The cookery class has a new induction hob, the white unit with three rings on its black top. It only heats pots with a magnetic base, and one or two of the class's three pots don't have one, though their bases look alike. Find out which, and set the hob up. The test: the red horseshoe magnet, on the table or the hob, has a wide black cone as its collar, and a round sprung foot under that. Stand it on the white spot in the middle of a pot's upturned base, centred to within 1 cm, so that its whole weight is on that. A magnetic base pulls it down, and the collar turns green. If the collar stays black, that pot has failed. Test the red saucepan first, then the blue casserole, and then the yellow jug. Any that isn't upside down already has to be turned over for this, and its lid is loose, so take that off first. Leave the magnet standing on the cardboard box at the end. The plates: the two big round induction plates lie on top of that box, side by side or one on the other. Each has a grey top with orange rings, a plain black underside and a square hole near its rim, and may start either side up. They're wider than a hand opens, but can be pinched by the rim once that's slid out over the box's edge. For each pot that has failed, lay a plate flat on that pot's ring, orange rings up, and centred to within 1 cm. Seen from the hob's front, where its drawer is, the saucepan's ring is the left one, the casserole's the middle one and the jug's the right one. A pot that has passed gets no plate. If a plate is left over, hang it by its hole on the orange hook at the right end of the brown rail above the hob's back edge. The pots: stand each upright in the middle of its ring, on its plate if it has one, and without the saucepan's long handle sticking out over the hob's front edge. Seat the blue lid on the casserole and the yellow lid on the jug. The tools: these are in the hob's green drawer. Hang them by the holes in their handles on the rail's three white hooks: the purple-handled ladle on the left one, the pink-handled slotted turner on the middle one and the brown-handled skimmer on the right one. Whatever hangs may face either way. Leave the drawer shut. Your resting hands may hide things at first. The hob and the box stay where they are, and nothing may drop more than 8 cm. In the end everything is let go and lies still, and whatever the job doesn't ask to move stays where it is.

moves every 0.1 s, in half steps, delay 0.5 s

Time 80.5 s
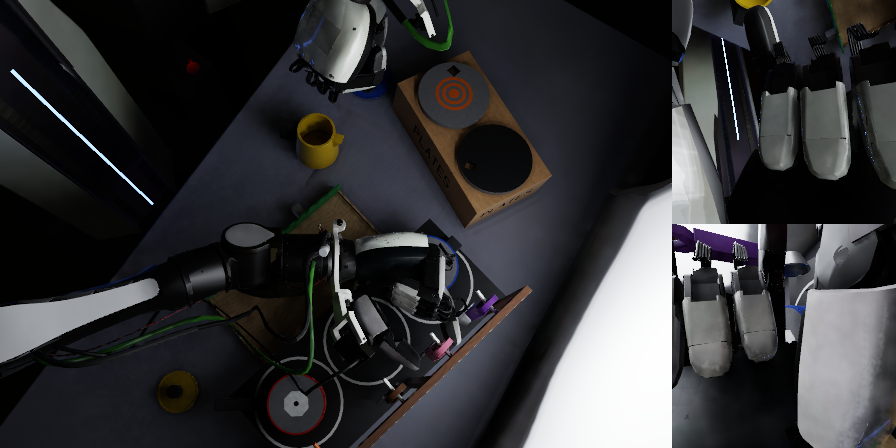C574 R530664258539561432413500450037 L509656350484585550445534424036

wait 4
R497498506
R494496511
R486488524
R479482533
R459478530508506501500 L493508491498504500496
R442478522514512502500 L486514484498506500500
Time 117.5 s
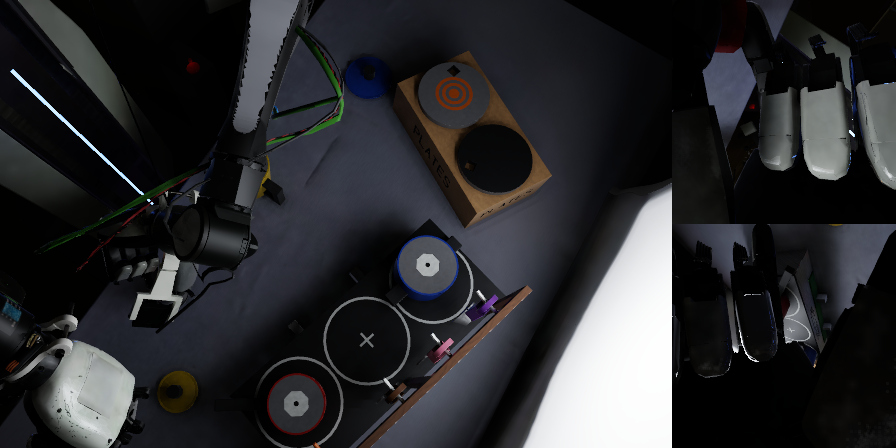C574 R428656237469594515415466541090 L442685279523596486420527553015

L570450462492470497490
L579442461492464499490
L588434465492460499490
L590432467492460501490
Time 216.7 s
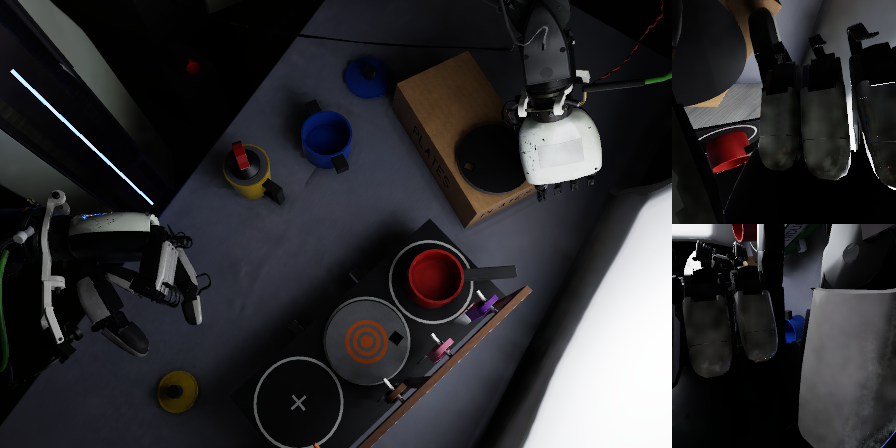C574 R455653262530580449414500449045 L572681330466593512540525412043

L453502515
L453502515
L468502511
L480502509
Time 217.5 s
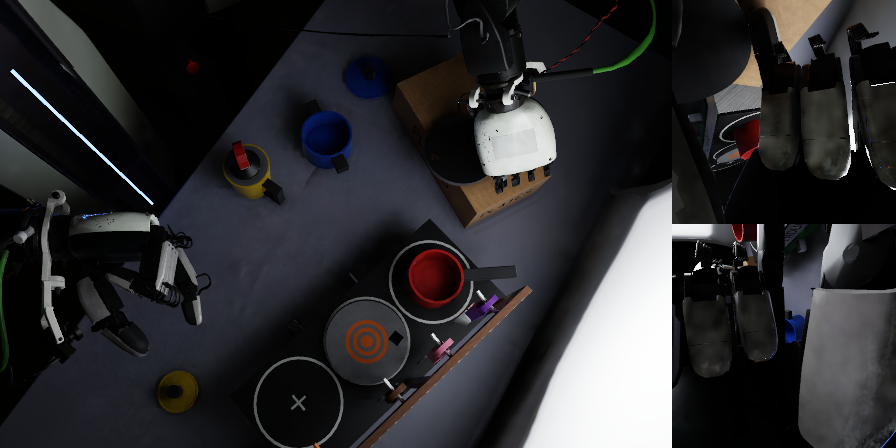C574 R455653262530580449414500449045 L559681333466593511540525412043

L476458486513514494500
L450460482517522492500
L433468478522530491500
L427472477524530491500
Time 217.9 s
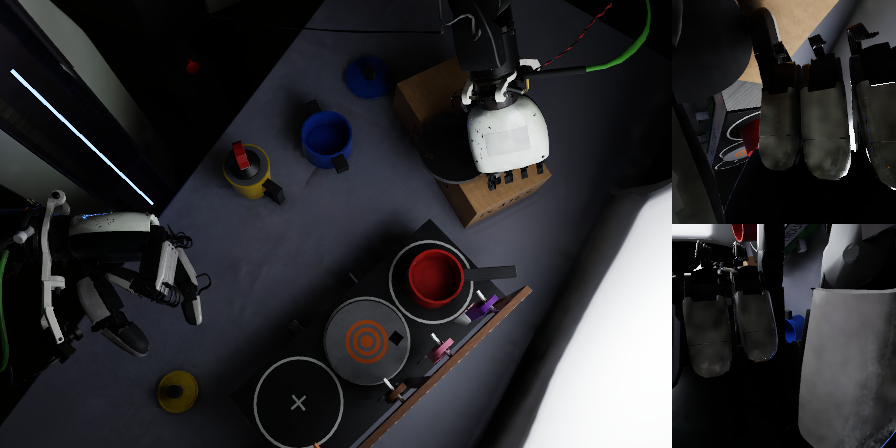C574 R455653262530580449414500449045 L557680334466593512539526412043

L444482484517522494500
L445482486517522492500
L438478485522524491500
L446482484517522492500
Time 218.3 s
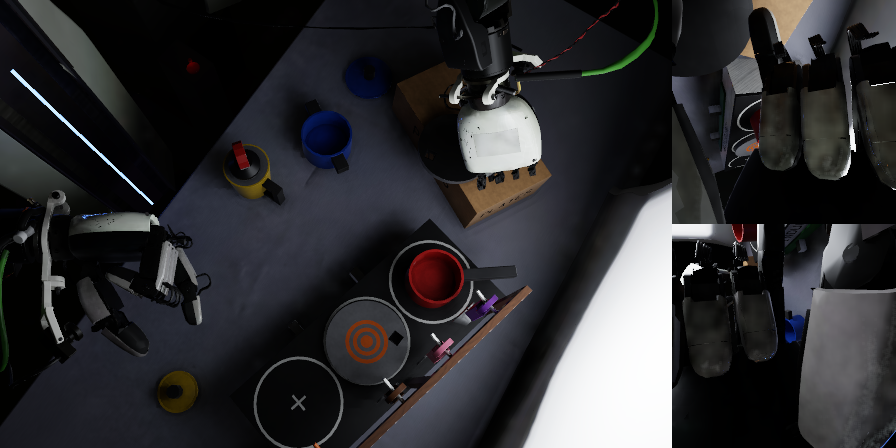C574 R455653262530580449414500449045 L552672332471593524532533411043

L440482479519524493500
L434482480524528491500
L446490482528532490500
L461500480528532490500
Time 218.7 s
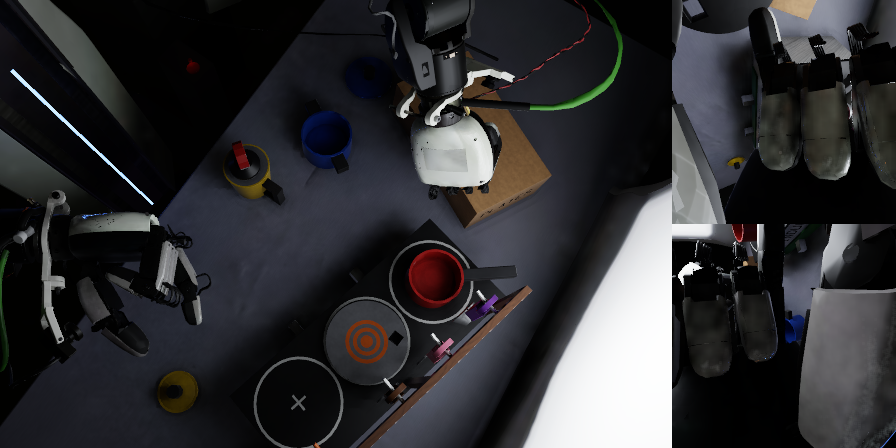C574 R455653262530580449414500449045 L541668329480590540521543412043

L484512487530530488500
L497522493530528488500
L501528496530528488500
L503526494530528488500
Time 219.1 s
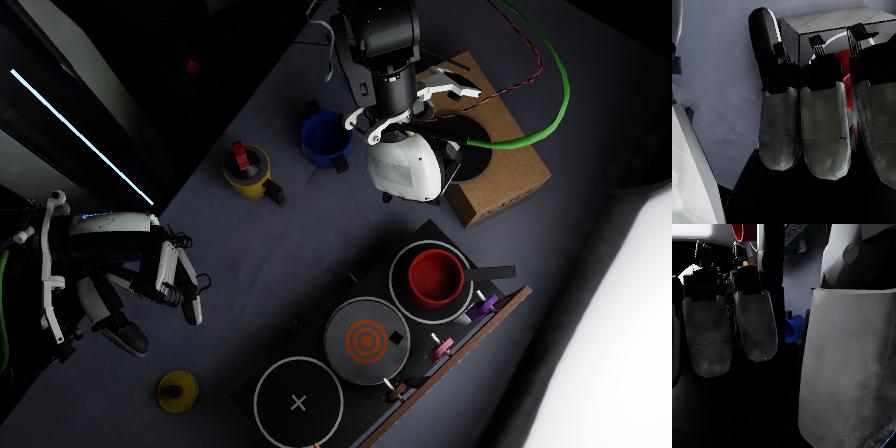C574 R455653262530580449414500449045 L530665326492583555510555417043

L503526494530526488500
L503526494528526488500
L503526494530526488500
L503526496530526488500
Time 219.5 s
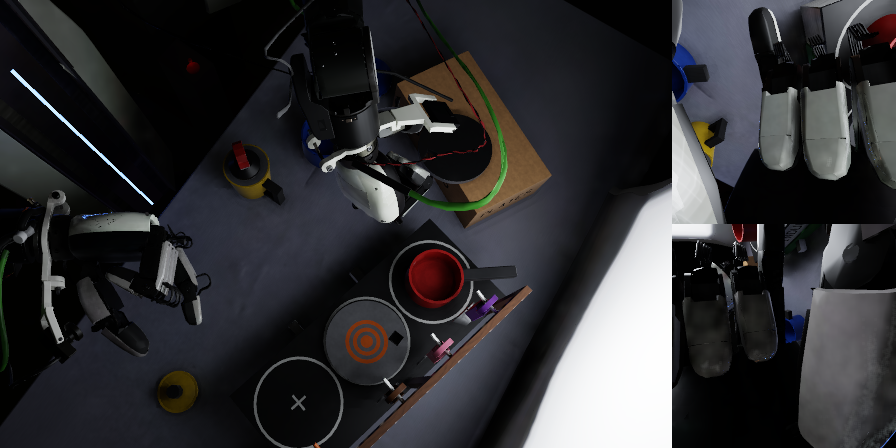C574 R455653262530580449414500449045 L527667324512571569499570428043

L503526494530528488500
L503528494530528488500
L503528496528526488500
L503526496528526488500
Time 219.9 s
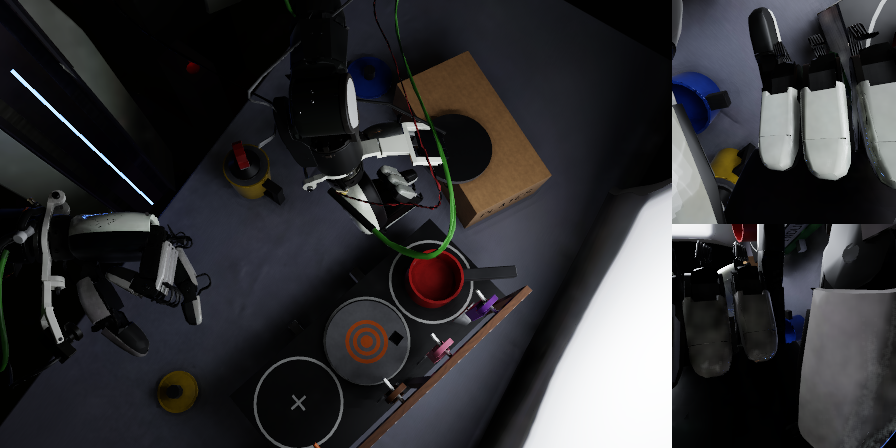C574 R455653262530580449414500449045 L528671322531555578493583444043

L505526497530526488500
L505524497528524490500
L500518498517516494500
L500514498515512494500
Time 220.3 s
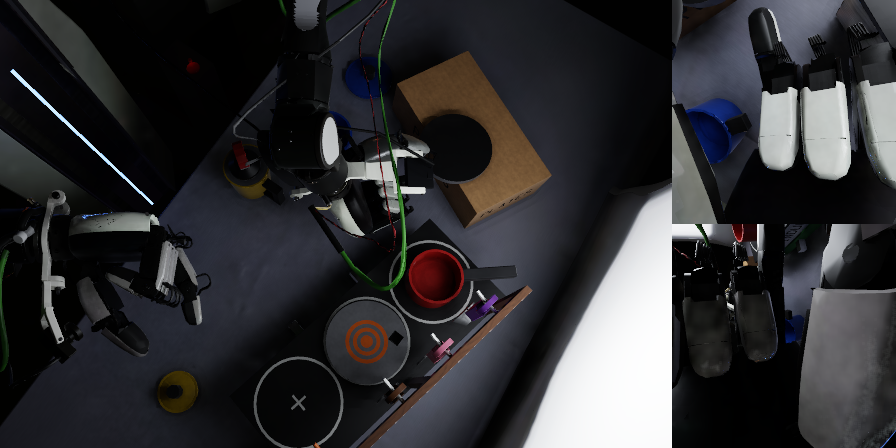C574 R455653262530580449414500449045 L529676321548538579492592461043

L502512498515514492500
L502514498515514494500
L500514500513512496500
L502512498513512494500
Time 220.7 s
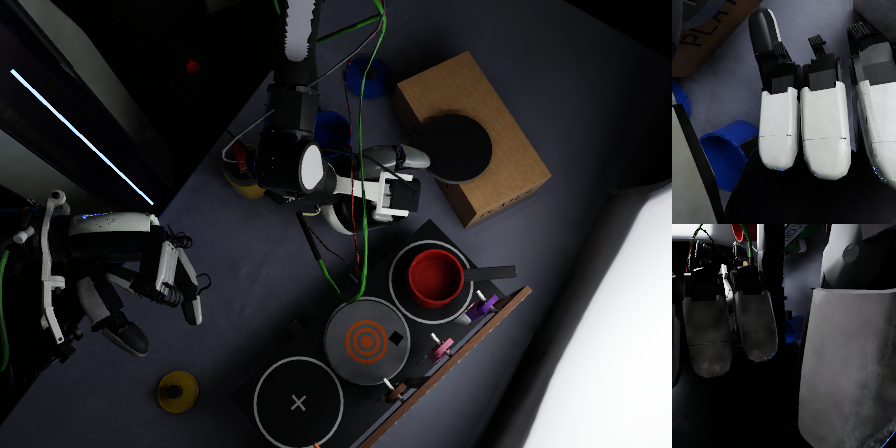C574 R455653262530580449414500449045 L530681320565517574494598482043

L502512498515514494500
L500510500511508496500
L500506502
hold
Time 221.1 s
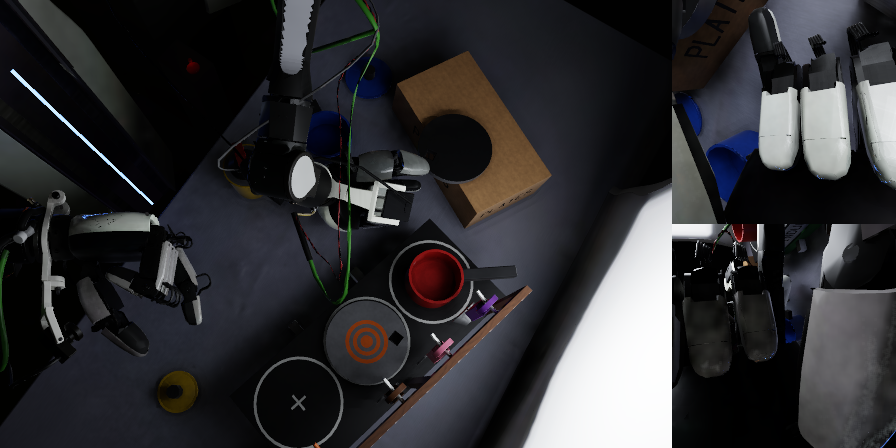C574 R455653262530580449414500449045 L530683320572508569497600492043

hold
hold
hold
L509502507
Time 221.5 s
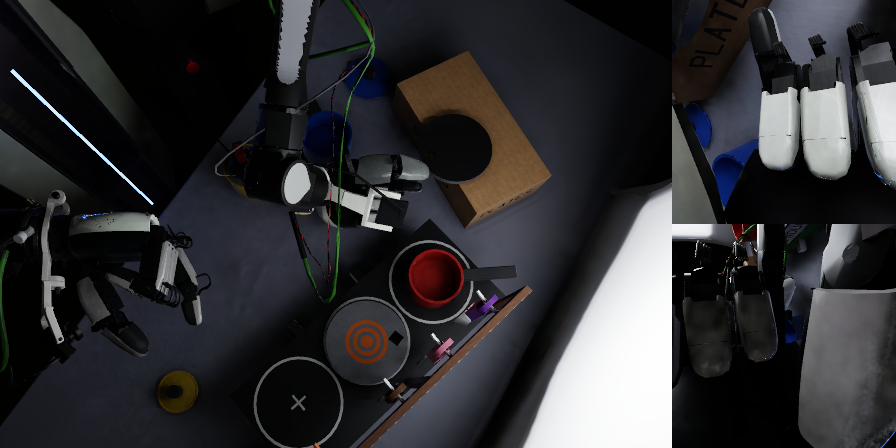C574 R455653262530580449414500449045 L531684319577500564500600499043

L518500513
L532500519
L543498525
L537500524
L528500518
L513500510500500502460
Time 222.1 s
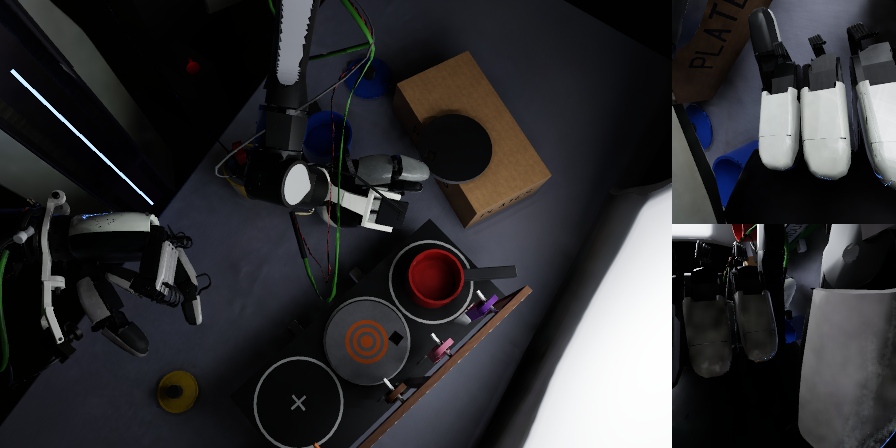C574 R455653262530580449414500449045 L531685320577500564500600500043

L503500505500500502460
L502500502498500502475
hold
hold
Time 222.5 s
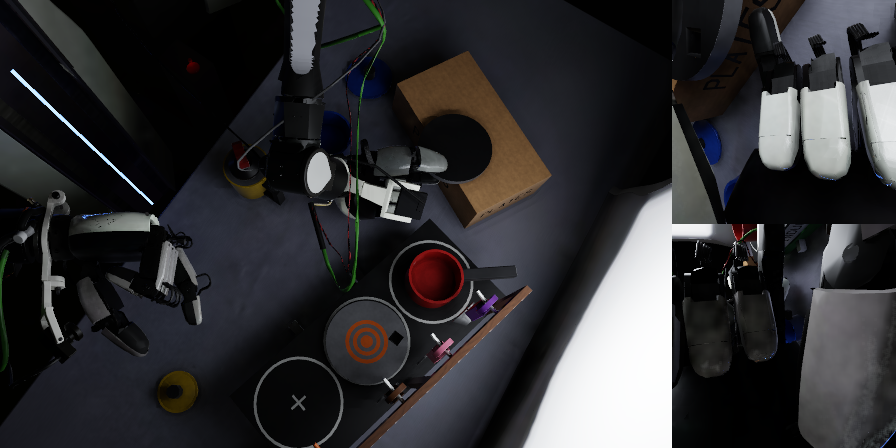C574 R455653262530580449414500449045 L538685323577499564501600500043

hold
L498470500
L498440500
L502450500
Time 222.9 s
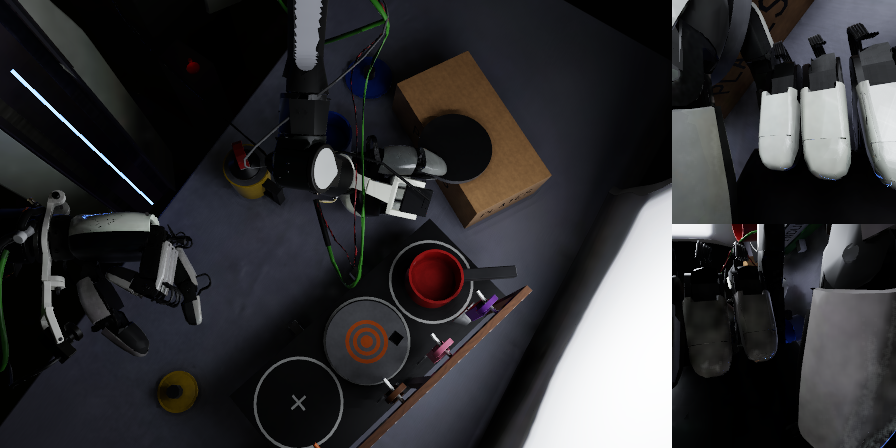C574 R455653262530580449414500449045 L539685324577499564500600500008

L504476503
L501496504
hold
hold
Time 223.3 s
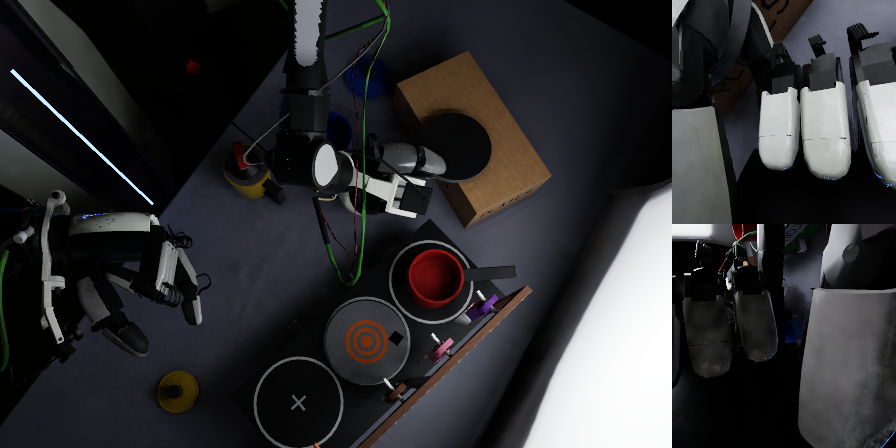C574 R455653262530580449414500449045 L539684324577501564499600500008

hold
R508500511498498498500 L493494495499498504496
R517500523497498495500 L485488490497496508496
R529500549499496492500 L473478478491494517496
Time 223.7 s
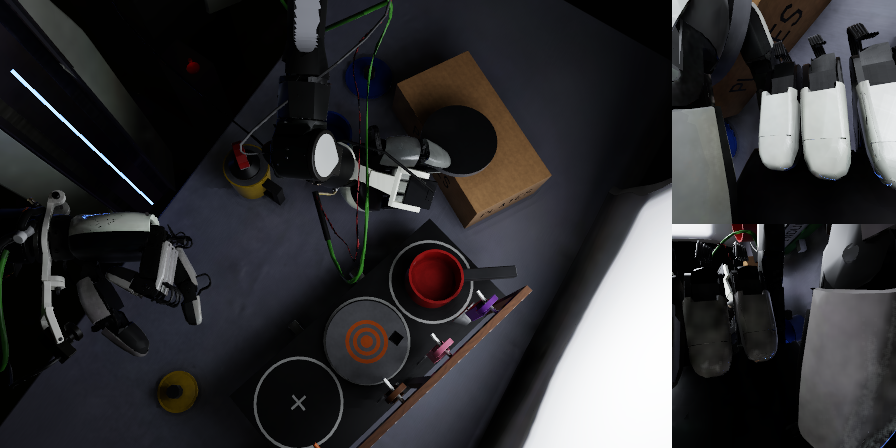C574 R455653262530580449414500449045 L539678324577501564499600499008

R539500566502494488500 L466472469489492521496
R537500566506494489500 L470474471489492519496
R534496572509494491500 L470476473491494519496
R532490573509494491500 L464474470491494523496
R533484580512492490500 L464472468489492523496
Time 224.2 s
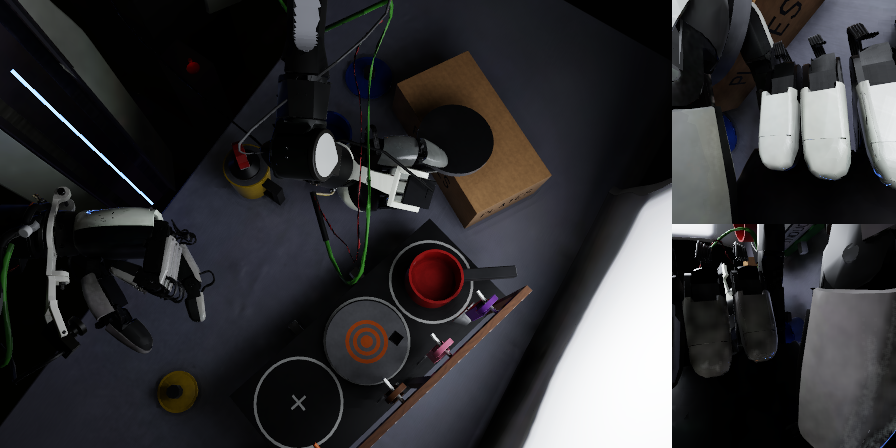C574 R456653263531578446414499449045 L538677324576503565497600499008

R530482583513490492500 L467470467489492521496
R526480583515490492500 L466472469489492523496
R524476582516490490500 L464472468489492523496
R524476582515492492500 L463468466488490525496
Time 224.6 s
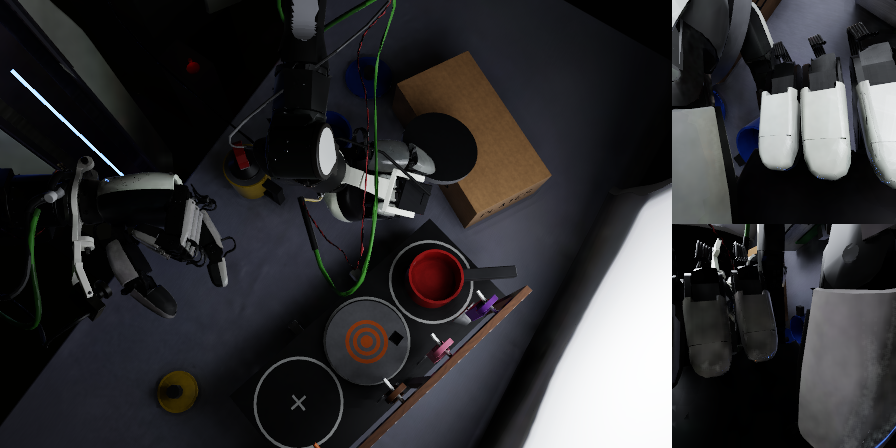C574 R461652272537576446415504447045 L532672319571518568484598492008

R526480583517492492500 L459466464488490527496
R524482572515492494500 L465472466489492521496
R521494562520496499500 L461470466488490525496
R520504554526502504500 L453464461487490530496
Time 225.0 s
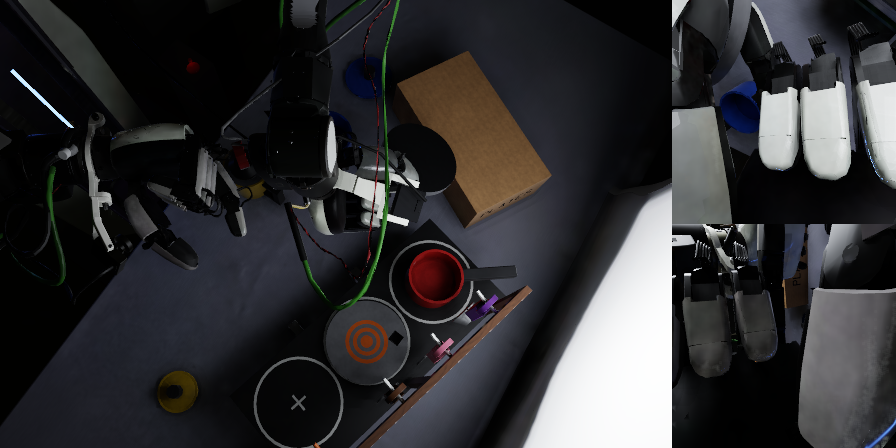C574 R467648288544577454418513444045 L524666312563535569467593482008

R515502535516502502500 L468472469489492521496
R513504524514500502500 L466476471489494521496
R510512516518504505500 L456478471488492529496
R507508507510504503500 L448478470483494536496
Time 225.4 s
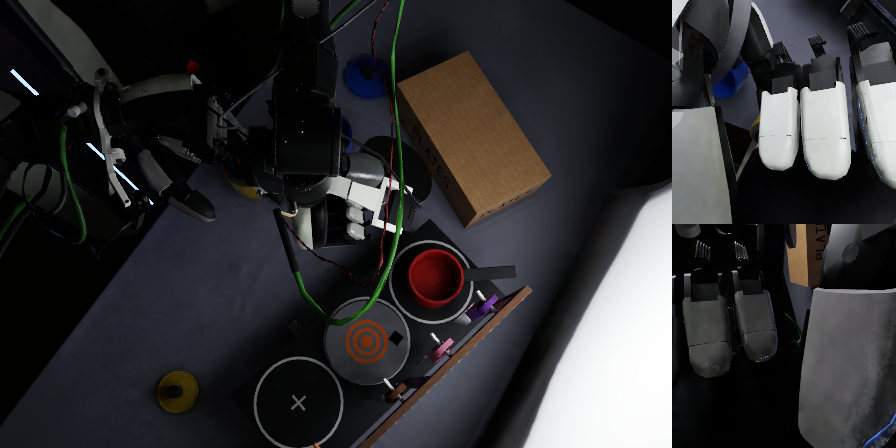C574 R472645300549579463421522443045 L516661306551550570454585473008

R503500505 L446484472483496536496
R501498504 L445492476483496536496
L453494479483496534496
L470494487489498523496
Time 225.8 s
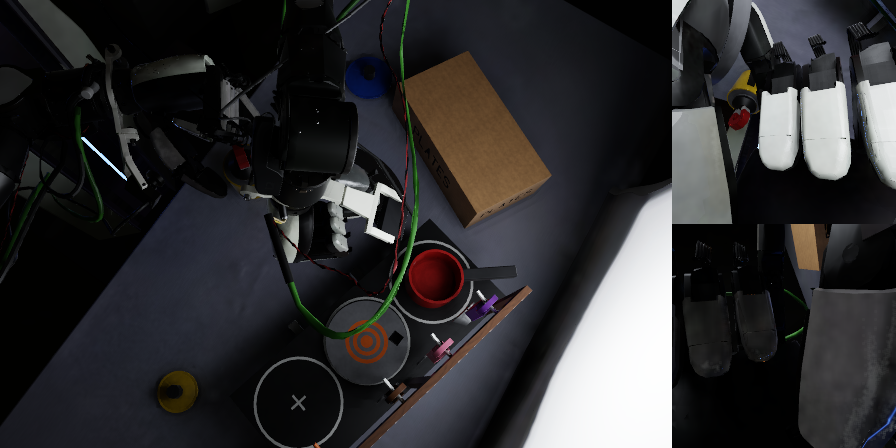C574 R474646306547584472420526446045 L510657301540561568444576466008

L475494490491498517496
L475496490491498517496
L475496488491498517496
L479496491494498515496
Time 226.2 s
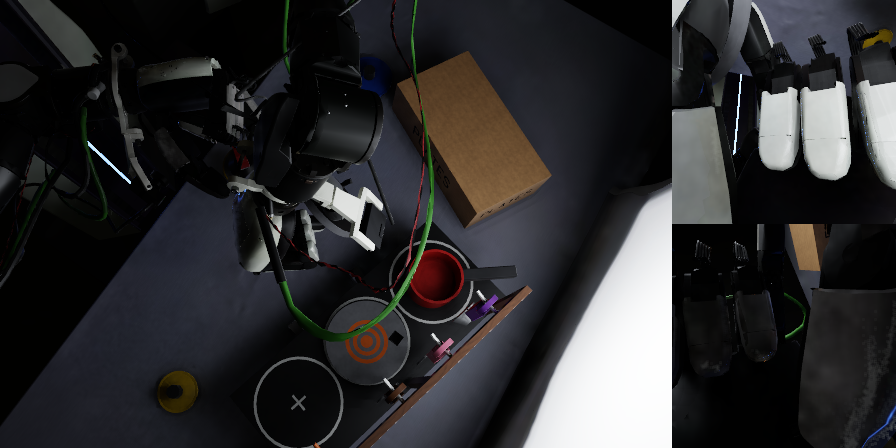C574 R475647307544586474418527449045 L497654296520577561427553456008

L485498494494498511496
L488500496497498510496
L490500497497498508496
L489500494497498508496
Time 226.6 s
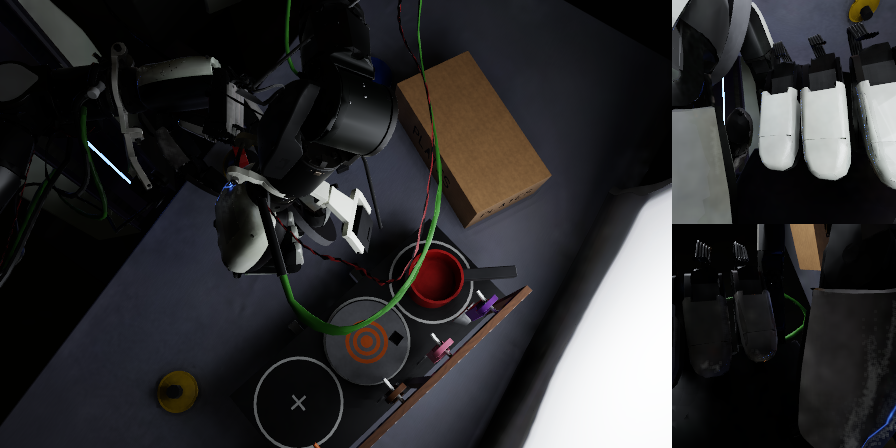C574 R475647307545586474418527449045 L492653293509583556422541453008

L489498494497498508496
L488500496497500510496
L492500497497500506496
hold
